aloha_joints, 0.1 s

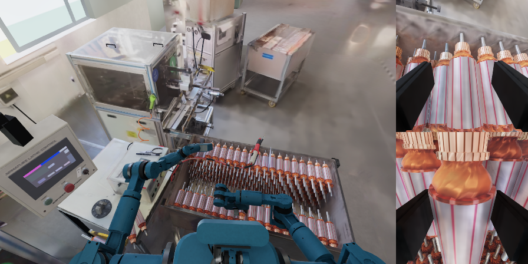R joints 155 -103 -6 65 64 -108 92, 410 -155 1, -1 -47 -88, 18 87 -46, 47. L joints -6 96 70 -44 -25 -7 -151, 806 63 128, 68 -37 -63, -22 -93 30, 53. Camera -116 59 1202, 70 5 -71, 5 -100 -2
[-0.107, 1.668, 1.229, -0.763, -0.437, -0.123, -2.631, 0.74, 2.712, -1.806, -0.096, 1.136, 1.119, -1.893, 1.605, 0.66]

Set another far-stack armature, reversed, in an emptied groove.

[-0.107, 1.668, 1.229, -0.763, -0.437, -0.123, -2.631, 0.73, 2.712, -1.807, -0.098, 1.132, 1.118, -1.894, 1.608, 0.04]
